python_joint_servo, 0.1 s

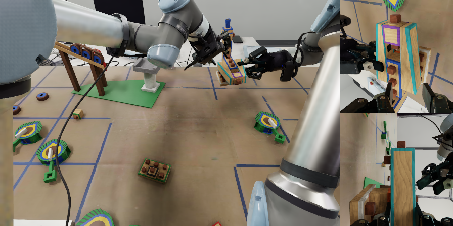R joints 63 -51 74 -38 -35 101, 618 -296 218, -10 98 -14, -4 14 99, 32. L joints -120 -118 -87 -23 74 136, 597 -203 265, 41 -57 -71, 0 78 -62, 44. Camera -67 -31 587, 74 2 -67, 2 -100 -1
right.servo_j([1.097, -0.885, 1.285, -0.669, -0.605, 1.770])
right.gripper.move(0.032)
left.servo_j([-2.096, -2.065, -1.520, -0.406, 1.287, 2.367])
left.gripper.move(0.044)

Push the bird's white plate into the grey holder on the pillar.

right.gripper.move(0.000)
left.servo_j([-2.189, -2.171, -1.261, -0.676, 1.544, 2.382])
